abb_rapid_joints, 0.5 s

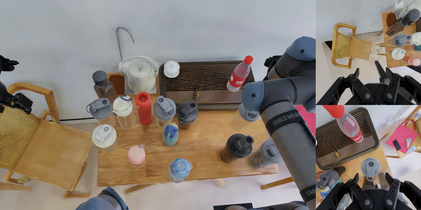R joints -86 -81 -110 -79 90 28, 425 -404 240, 0 1 -100, -41 -91 0, 88. L joints -51 -78 -96 -96 90 47, 398 447 354, 0 1 -100, -14 -99 -1, 87. Camera 63 13 997, 45 -3 -89, -7 -100 0
T_ROB_R: MoveAbsJ [-86.1,-80.6,-110.3,-79.1,90.3,27.6], vmax, fine, tool0;
T_ROB_R: g_MoveTo 87.6;
T_ROB_L: MoveAbsJ [-51.1,-78.0,-95.8,-96.1,90.1,46.6], vmax, fine, tool0;
T_ROB_L: g_MoveTo 87.0;

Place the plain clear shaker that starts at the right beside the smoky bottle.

T_ROB_R: MoveAbsJ [-86.0,-80.9,-110.5,-78.6,90.3,27.8], vmax, fine, tool0;
T_ROB_L: g_MoveTo 87.5;
